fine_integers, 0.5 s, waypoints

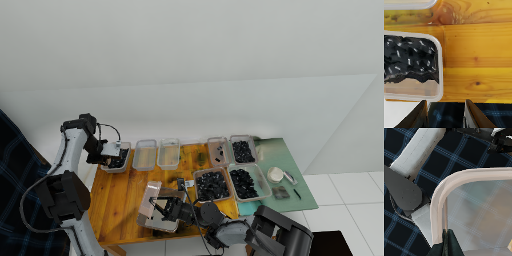R 181 77 254, 29 92 26, 48 9 -87, 2. L 413 326 160, 10 -6 -99, -99 -1 -10, 32. Camera -88 -58 887, 68 0 -74, -4 -100 -3
18129,7729,25410,-13332,-922,-6394,205,41265,32567,16004,-22015,21929,-1864,3182

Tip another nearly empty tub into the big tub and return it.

17858,7213,26746,-12766,-1081,-6620,0,41330,32513,15950,-21973,21921,-1837,3196
